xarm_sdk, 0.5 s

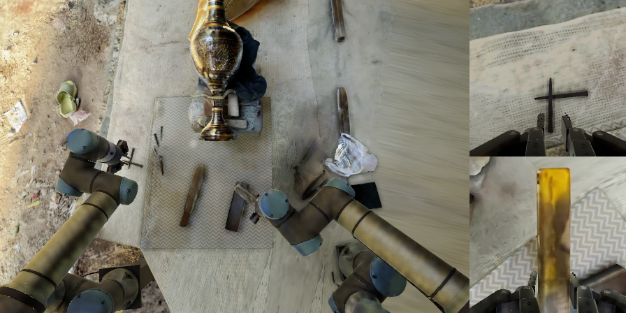R 256 -111 130, -3 1 -100, -70 72 2, 38. L 498 413 85, 1 0 -100, 92 -39 1, 22. Camera 268 -10 1104, 19 -2 -98, -10 -99 0
right.set_servo_cartesian([256.3, -111.2, 129.6, 178.6, -0.9, -135.7])
right.set_gripper_position(368)
left.set_servo_cartesian([498.3, 413.1, 85.4, 179.6, -0.4, 67.1])
left.set_gripper_position(211)

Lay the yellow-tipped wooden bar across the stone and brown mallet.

right.set_servo_cartesian([290.2, 34.5, 133.1, 179.7, -1.1, -114.8])
right.set_gripper_position(0)
left.set_servo_cartesian([498.4, 413.1, 85.4, 179.6, -0.4, 67.1])
left.set_gripper_position(215)
